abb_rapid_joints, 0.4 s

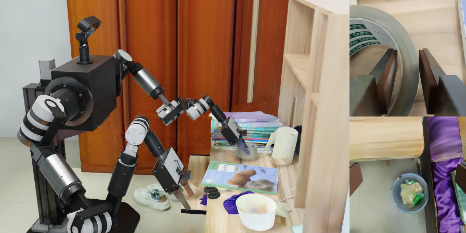R joints 146 -62 -86 -105 32 129 5, 606 -515 127, 52 0 -85, 0 -100 0, 74. L joints -140 -107 150 -67 -1 85 -59, 791 65 50, 64 -4 -77, -5 -100 1, 17. Torso joints 440. Base. Camera 769 -1684 843, -17 92 -34, 98 18 0
T_ROB_R: MoveAbsJ [145.6,-61.6,-86.2,-105.2,31.6,129.2,5.0], vmax, fine, tool0;
T_ROB_R: g_MoveTo 74.0;
T_ROB_L: MoveAbsJ [-140.0,-107.4,149.6,-66.7,-1.5,85.0,-59.0], vmax, fine, tool0;
T_ROB_L: g_MoveTo 17.1;
Set_torso [440.1];
Set_base [0.0,0.0,0.0];

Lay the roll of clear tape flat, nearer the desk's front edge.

T_ROB_L: MoveAbsJ [-140.1,-107.8,149.9,-68.0,-1.3,86.6,-59.1], vmax, fine, tool0;
T_ROB_L: g_MoveTo 0.0;
Set_base [-0.1,0.0,0.0];
